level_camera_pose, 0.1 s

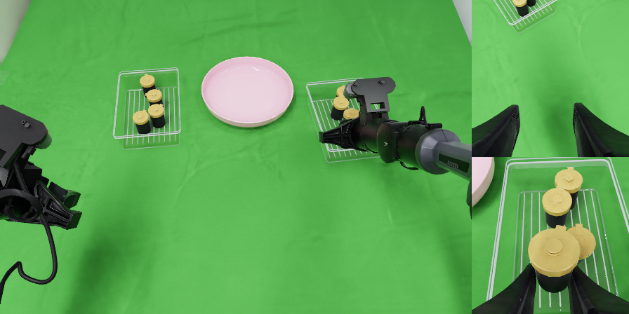R 227 630 511, -9 72 69, 99 1 12, 27. L -246 480 284, 20 82 54, 90 6 -42, 44. Camera 688, 0 82 57, 100 0 0
R557658378491572569599501512027 L439620321520582554590506458044

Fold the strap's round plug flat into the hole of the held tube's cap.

R557660378491572569599501511016 L432620320513578562597504476049
